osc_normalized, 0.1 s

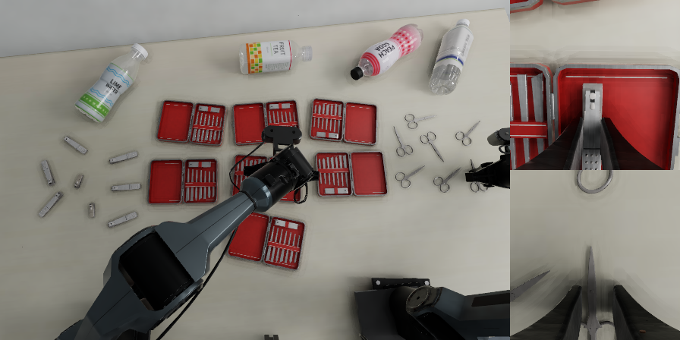R 264 -557 13, 21 0 -98, 0 -100 0, 24. L 309 -69 17, 18 -1 -98, -16 -99 -2, 12. Camera 156 -4 702, 24 -1 -97, -9 -100 -1

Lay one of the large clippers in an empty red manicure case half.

[0.001, 0.000, 0.002, 0.000, 0.000, 0.000, 0.96, 0.000, 0.000, 0.000, -0.002, -0.002, 0.004, 0.45]
